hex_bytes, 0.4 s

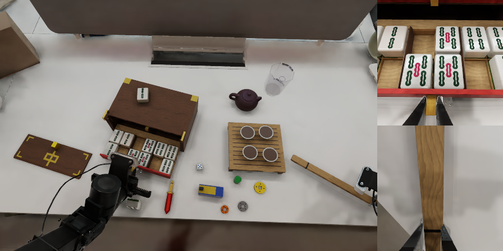R 534 705 104, -5 100 3, 54 0 84, 20. L -166 717 195, 22 65 73, 96 0 -29, 10. Camera 750, 0 90 44, 100 0 0

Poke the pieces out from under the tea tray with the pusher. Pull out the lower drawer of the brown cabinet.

8018007FC800800800FFF8007FC7FE7E88057FDB56
